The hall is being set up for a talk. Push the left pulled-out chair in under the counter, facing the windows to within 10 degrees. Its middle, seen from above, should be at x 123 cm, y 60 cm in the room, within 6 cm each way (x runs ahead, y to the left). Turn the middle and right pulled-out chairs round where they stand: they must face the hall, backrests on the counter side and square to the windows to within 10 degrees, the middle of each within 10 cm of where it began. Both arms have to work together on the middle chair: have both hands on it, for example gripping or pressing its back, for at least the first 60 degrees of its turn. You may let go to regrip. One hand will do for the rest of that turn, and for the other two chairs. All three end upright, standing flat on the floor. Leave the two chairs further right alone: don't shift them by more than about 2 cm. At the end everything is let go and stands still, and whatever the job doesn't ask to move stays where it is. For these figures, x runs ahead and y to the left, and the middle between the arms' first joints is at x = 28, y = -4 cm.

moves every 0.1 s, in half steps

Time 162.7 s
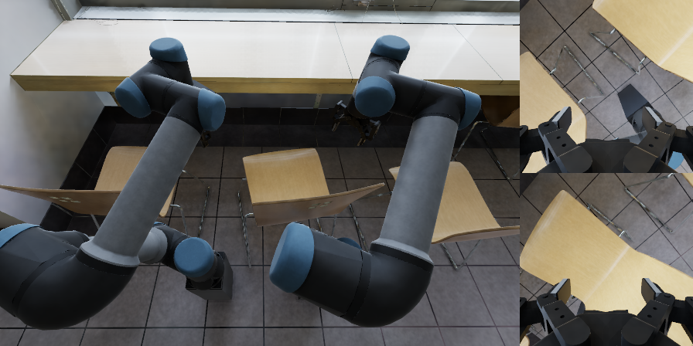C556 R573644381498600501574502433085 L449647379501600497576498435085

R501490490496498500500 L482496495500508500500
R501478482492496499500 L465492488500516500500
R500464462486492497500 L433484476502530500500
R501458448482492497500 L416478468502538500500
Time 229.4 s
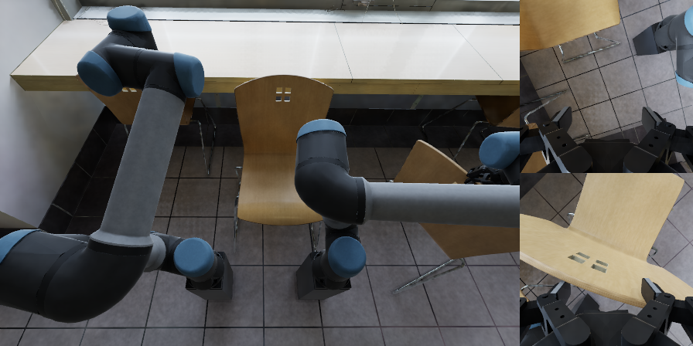C556 R666650334513597518573503432085 L432632382500600500467500406084

R487500519500512500500
R487500519500512498500
R487500519500512500500
R487500521500512500500
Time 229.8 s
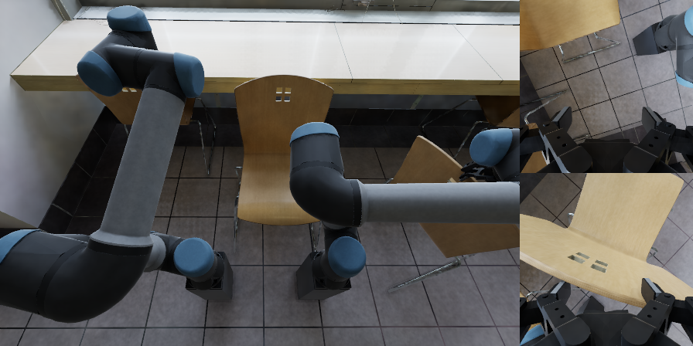C556 R664650337515597517568503427085 L432632382500600500467500406084

R489500521500512500500
R489500521500512498500
R489500519500512500500
R489500519500512500500
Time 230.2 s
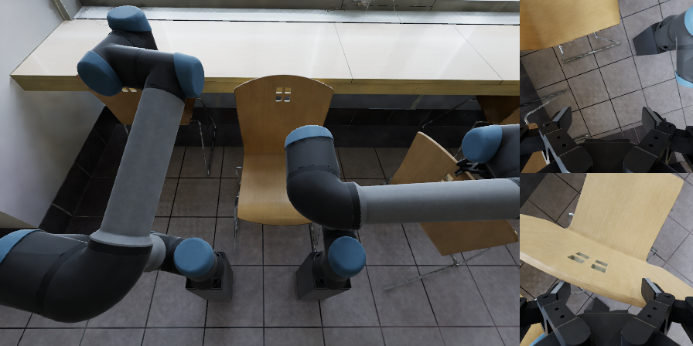C556 R662650341516597516563503422085 L432632382500600500467500406084

R489500521500512500500
R489500521500512500500
R489500521500512500500
R491500521500512500500
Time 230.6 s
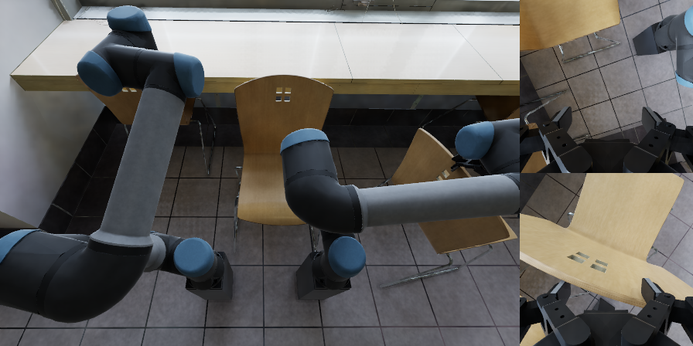C556 R661650345517597515557503418085 L432632382500600500467500406084

R493500522500512498500
R493500522500512500500
R493500520500512500500
R493500522500512500500
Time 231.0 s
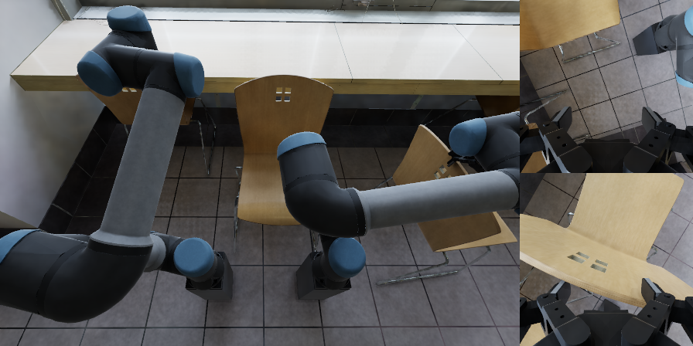C556 R659650349518597514552503414085 L432632382500600500467500406084

R493500518500510498500
R495500516500508500500
R497500510
R497500508500504500500
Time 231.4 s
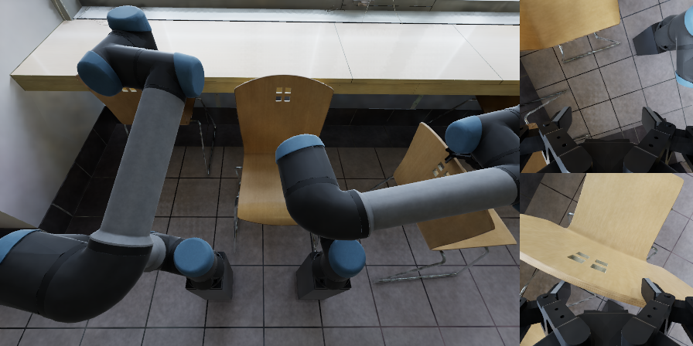C556 R659650352518597513548503412085 L432632382500600500467500406084

hold
hold
hold
hold
R500500502500504500500
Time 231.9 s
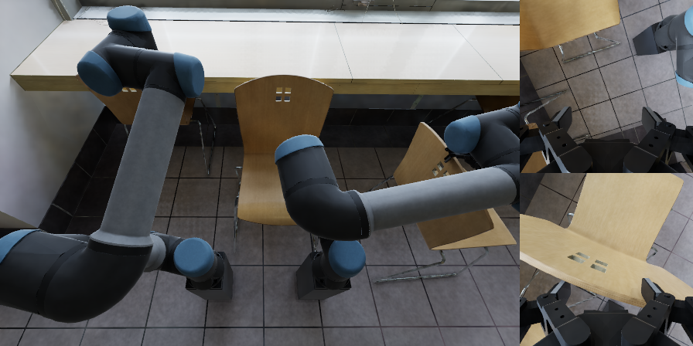C556 R658650352519597513547503412085 L432632382500600500467500406084

R498500504
R498500506500504500500
R495498508500504500500
R495498512500506500500
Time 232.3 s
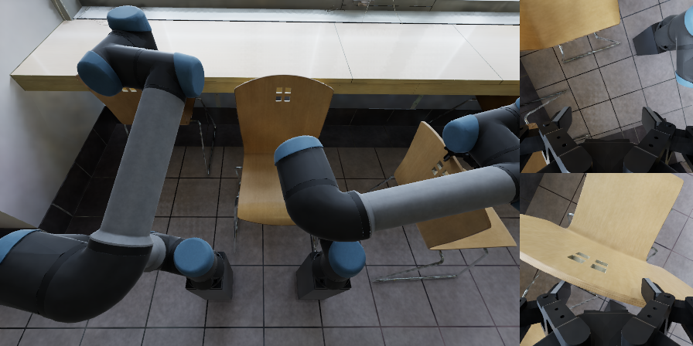C556 R658650353519597512545503411085 L432632382500600500467500406084

R495498512500508500500
R497498514500508500500
R497498516500508500500
R497498520500510500500
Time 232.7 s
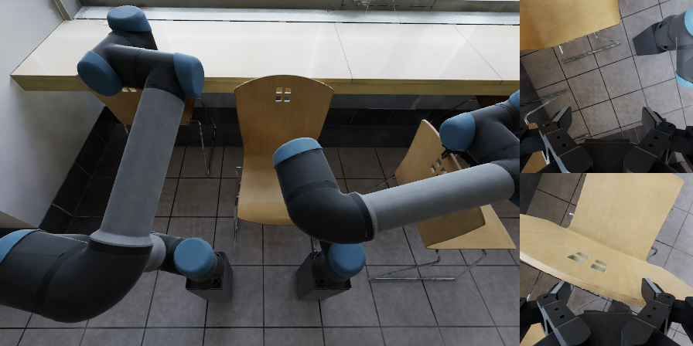C556 R657650356520597512541503409085 L432632382500600500467500406084

R497498520500510500500
R499498520500512500500
R499498520500510500500
R499498522500512500500
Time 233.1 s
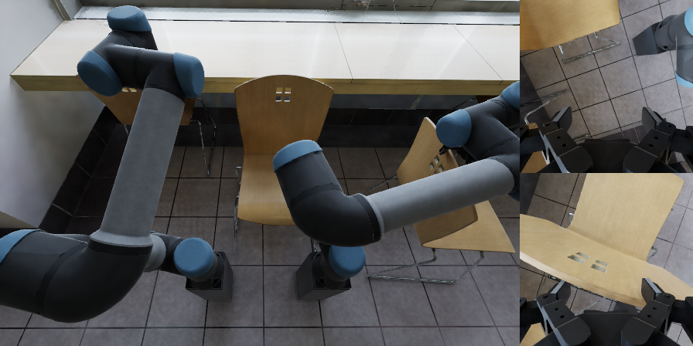C556 R656650360520597510534503406085 L432632382500600500467500406084

R499498522500510500500
R499498522500512498500
R499498520500510498500
R501498520500512500500
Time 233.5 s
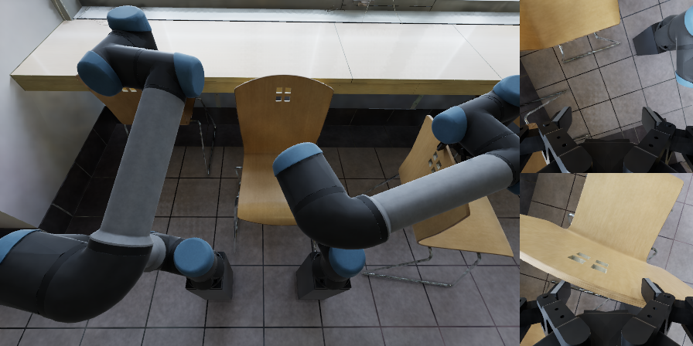C556 R655650364521597509528503404085 L432632382500600500467500406084

R501498520500510500500
R501498522500512500500
R501498522500510500500
R503498522500512500500
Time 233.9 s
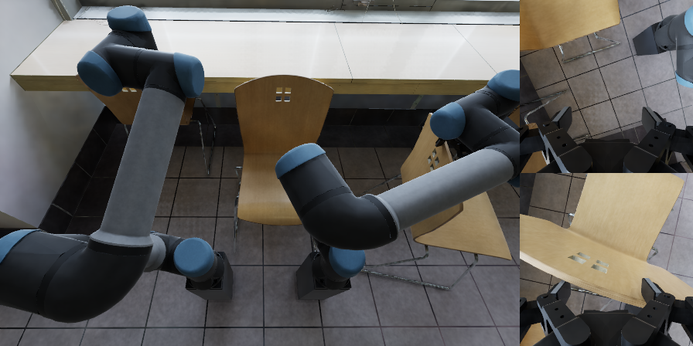C556 R655650367522597508521503402085 L432632382500600500467500406084

R503498522500510500500
R503498522500512500500
R503498522500512500500
R505498522500512500500
